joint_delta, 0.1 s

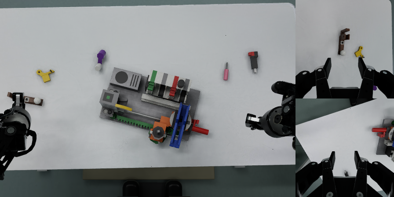R joints 135 -35 -75 100 3 37 -23, 312 -302 213, 2 1 -100, 27 96 1, 46. L joints -73 67 2 -105 -3 41 44, 383 410 171, 42 24 -87, 91 -10 41, 59. Camera 186 27 1243, 21 0 -98, -1 -100 0

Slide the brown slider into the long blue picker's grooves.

R500500500500500500500499 L472504535569342518444501
